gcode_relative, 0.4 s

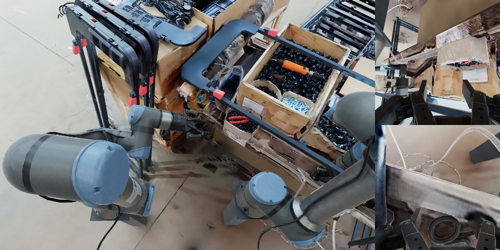R 73 -625 11, -9 3 -100, 35 94 0, 67. L 263 -100 178, 7 -87 -48, 99 11 -6, 53. Camera -190 -27 1016, 49 0 -87, -1 -100 -1

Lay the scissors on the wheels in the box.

T1 G91 G1 X3.6 Y1.8 Z0.2 A-0.4 B-0.5 C0.0 S67.6
T2 G91 G1 X0.0 Y0.0 Z0.0 A0.0 B0.0 C0.0 S52.1
